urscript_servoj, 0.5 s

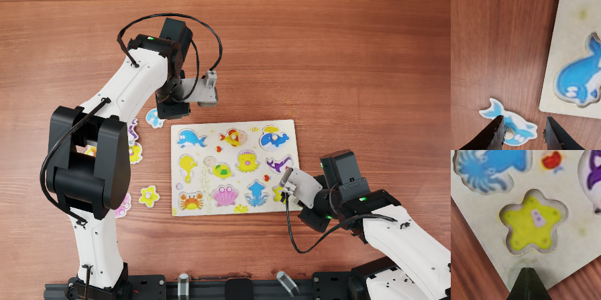R joints 18 68 20 -22 -18 -38, 184 -138 25, 22 39 -89, 86 -52 -1, 0. L joints -17 122 94 -59 1 67, 398 131 64, 5 -3 -100, -99 -12 -4, 30. Camera 12 19 880, 33 0 -94, -2 -100 -1
servoj([0.3161, 1.1881, 0.3424, -0.3763, -0.3077, -0.6593]) # right
rq_move(255) # right
servoj([-0.2978, 2.1291, 1.6367, -1.0315, 0.0101, 1.1668]) # left
rq_move(173) # left

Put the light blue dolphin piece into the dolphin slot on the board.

servoj([0.3241, 1.2013, 0.3150, -0.3862, -0.2665, -0.6556]) # right
servoj([-0.1697, 2.1176, 1.6605, -1.0282, 0.0036, 0.8802]) # left
rq_move(176) # left
